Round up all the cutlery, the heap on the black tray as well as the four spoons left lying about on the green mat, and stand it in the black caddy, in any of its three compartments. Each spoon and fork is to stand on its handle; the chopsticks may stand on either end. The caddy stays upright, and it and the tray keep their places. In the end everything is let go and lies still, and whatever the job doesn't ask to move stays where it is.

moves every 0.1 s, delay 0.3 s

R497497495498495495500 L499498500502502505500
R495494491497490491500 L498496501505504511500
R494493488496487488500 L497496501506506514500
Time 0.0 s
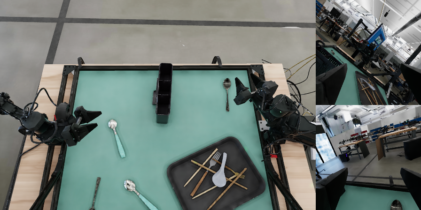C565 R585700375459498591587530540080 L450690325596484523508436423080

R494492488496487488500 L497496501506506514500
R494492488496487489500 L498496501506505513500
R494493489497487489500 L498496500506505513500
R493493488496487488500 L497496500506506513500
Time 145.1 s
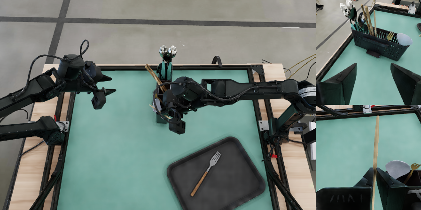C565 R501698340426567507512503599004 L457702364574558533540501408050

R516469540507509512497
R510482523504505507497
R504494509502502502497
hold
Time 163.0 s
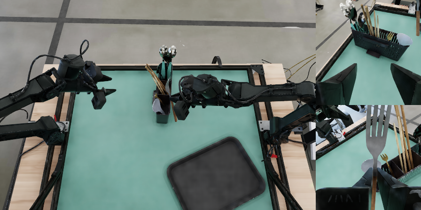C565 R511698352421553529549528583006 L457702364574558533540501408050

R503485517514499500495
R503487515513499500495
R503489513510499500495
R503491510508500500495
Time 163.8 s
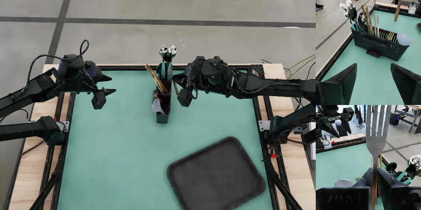C565 R512686365418539542545496589006 L457702364574558533540501408050

hold
hold
hold
hold
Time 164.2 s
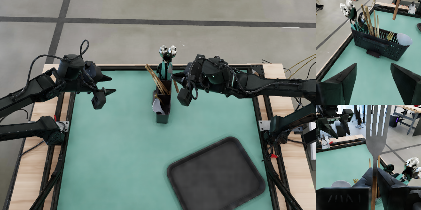C565 R512685365419539544545493589006 L457702364574558533540501408050

R494502503
R489504505
R487505505
R487506505
R487505505
R487505506
R487505505
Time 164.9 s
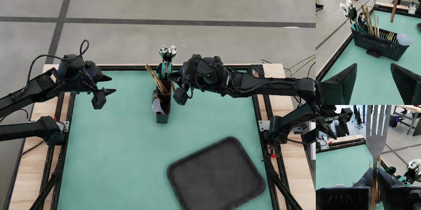C565 R508687367419539544545493589006 L457702364574558533540501408050

R487504505
R488506504
R489509505
R489510504
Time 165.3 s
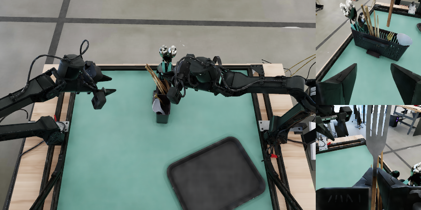C565 R503689369419539544545493589006 L457702364574558533540501408050

R492508503
R497510502
R499513500
R500517499
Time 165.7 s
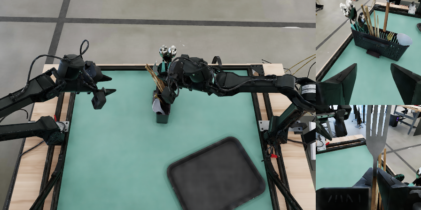C565 R499692371419539544545493589006 L457702364574558533540501408050

R501516500
R500516500
R500516500
R500516500
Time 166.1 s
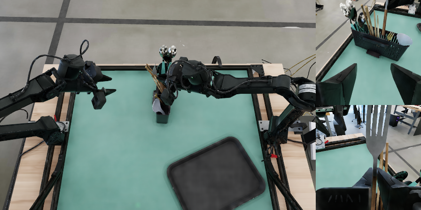C565 R499697371419539544545493589006 L457702364574558533540501408050

R501516500
R501517500
R500516499
R500516500
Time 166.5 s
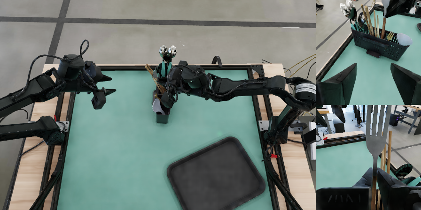C565 R499703371419539544545493589006 L457702364574558533540501408050

R500516500
R501516500
R501516500
R501514499
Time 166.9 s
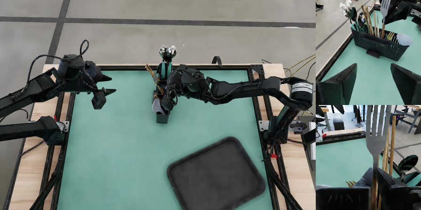C565 R499709371419539544545493589006 L457702364574558533540501408050

R500513500
R500511499
R501508500
R501506500
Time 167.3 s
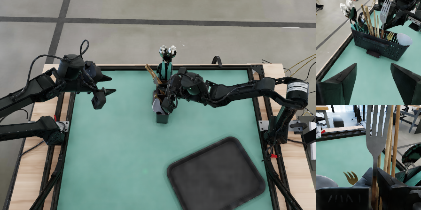C565 R499714371419539544545493589006 L457702364574558533540501408050

R501504500500500500514
R501502500500500500512
R500502500500500500509
hold
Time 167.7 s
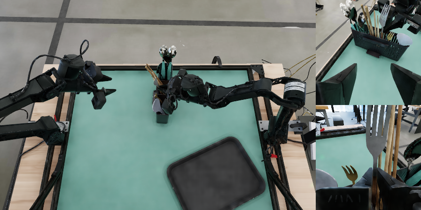C565 R500717371419539544545493589007 L457702364574558533540501408050

hold
hold
R505497497
R510495495
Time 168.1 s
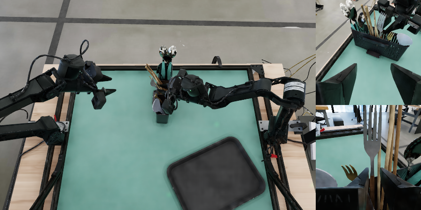C565 R500717371419538544545494589017 L457702364574558533540501408050

R511493494
R510493494500500500533
R511492495500500500533
R511492495500500500522
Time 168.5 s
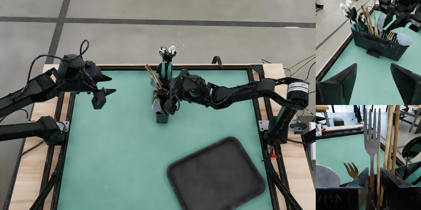C565 R502716370419538544545494589017 L457702364574558533540501408050

R507495496
R503498499
hold
hold
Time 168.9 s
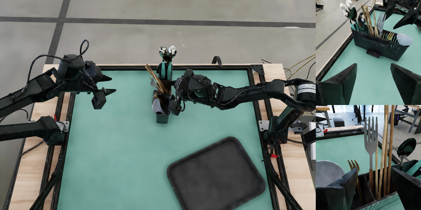C565 R506713368418538543545494589050 L457702364574558533540501408050

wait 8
R503498499499499499500
R513493499498498498500
R525486498498498497500
R537483496497497496500
R545483492496497495500
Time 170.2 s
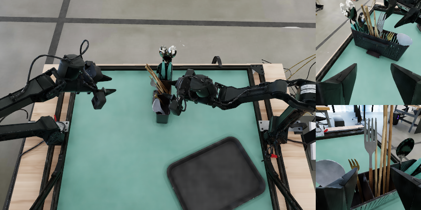C565 R508711367419539543544494589050 L457702364574558533540501408050

R550485487494496495500
R550490485494496495500
R546494485495497496500
R536498487496497497500
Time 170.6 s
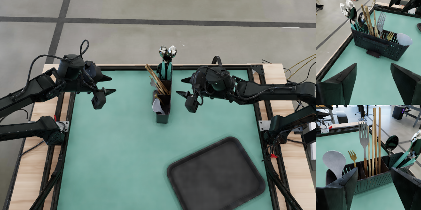C565 R522704365419546538541497591050 L457702364574558533540501408050

R522499491497498498500
R509500496
R502501499
hold
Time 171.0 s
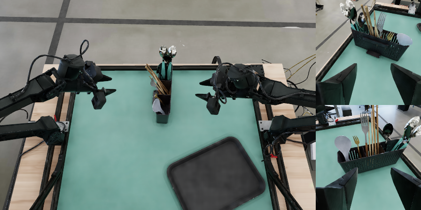C565 R539701360420552531537501593050 L457702364574558533540501408050

hold
hold
hold
hold
